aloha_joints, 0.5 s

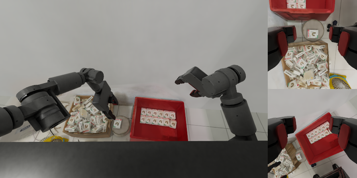R joints 123 -99 65 94 -8 -102 -115, 636 -345 662, 49 -4 -87, -59 -75 -30, 106. L joints -136 -107 140 -13 -42 54 71, 573 165 435, -2 -21 -98, -99 15 -2, 106. Torso joints 451. Base. Camera 138 2 1374, 56 1 -83, 0 -100 -1
[-2.374, -1.875, 2.446, -0.220, -0.735, 0.947, 1.244, 1.00, 2.155, -1.727, 1.126, 1.640, -0.147, -1.783, -2.000, 1.00, 0.451, 0.000, 0.000, 0.000]

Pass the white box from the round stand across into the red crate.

[-2.372, -1.871, 2.444, -0.222, -0.735, 0.948, 1.245, 1.00, 2.209, -1.738, 1.123, 1.630, -0.080, -1.865, -1.856, 1.00, 0.426, 0.000, 0.000, 0.000]
